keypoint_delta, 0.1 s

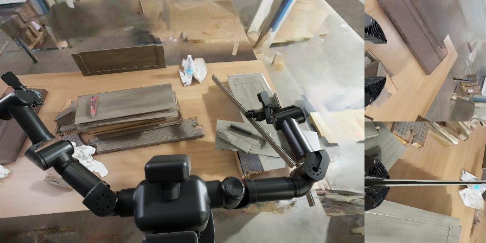R 381 1000 719, -34 74 58, 88 3 48, 12. L -832 804 690, -59 64 49, 64 0 77, 55. Camera 1289, -2 83 55, 100 2 0

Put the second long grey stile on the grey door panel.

R595518442548502525531501504 L500500500503500503497500496
